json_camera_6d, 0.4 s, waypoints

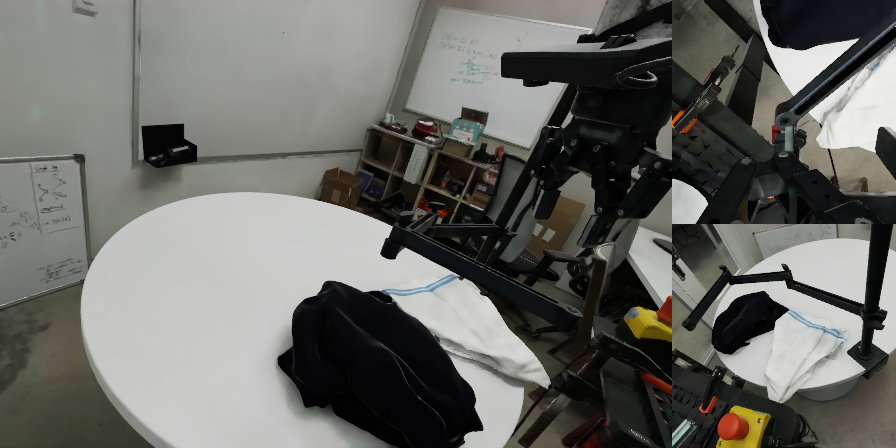R 254 3 362, -10 89 45, -20 -46 86, 62. Camera 408, 27 -88 -40
{"arm": {"position": [0.254, 0.003, 0.362], "rotation": [-0.976, 0.006, -0.219, -0.196, -0.463, 0.864], "gripper": 0.062}}

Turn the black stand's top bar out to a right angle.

{"arm": {"position": [0.266, -0.009, 0.356], "rotation": [-0.970, 0.011, -0.241, -0.219, -0.454, 0.863], "gripper": 0.061}}
